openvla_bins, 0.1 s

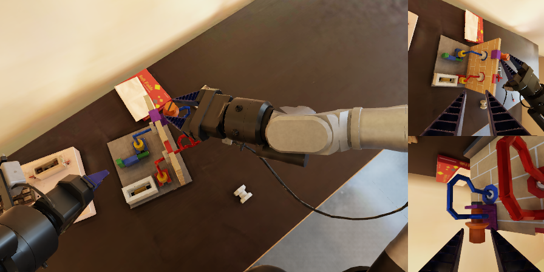R -74 -62 697, -81 -15 57, -39 86 -33, 45. L -198 81 566, 25 -38 89, 62 -65 -45, 33. Camera 810, 0 -35 -94

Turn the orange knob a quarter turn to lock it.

136 130 123 128 128 128 113 128 128 128 128 128 128 84
